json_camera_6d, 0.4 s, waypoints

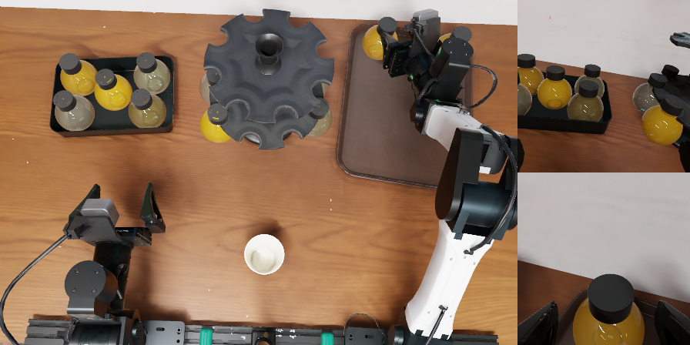R 297 -297 926, -27 -81 53, 96 -25 11, 60. L -231 32 739, 2 -91 40, 99 -4 -14, 93. Camera 905, 2 -33 -94
{"right": {"position": [0.297, -0.297, 0.926], "rotation": [-0.046, -0.539, -0.841, 0.963, -0.247, 0.106], "gripper": 0.060}, "left": {"position": [-0.231, 0.032, 0.739], "rotation": [-0.143, -0.403, -0.904, 0.989, -0.036, -0.141], "gripper": 0.093}}

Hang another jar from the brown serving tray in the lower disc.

{"right": {"position": [0.300, -0.294, 0.932], "rotation": [-0.041, -0.549, -0.835, 0.966, -0.236, 0.108], "gripper": 0.060}, "left": {"position": [-0.231, 0.032, 0.739], "rotation": [-0.143, -0.402, -0.904, 0.989, -0.036, -0.140], "gripper": 0.093}}
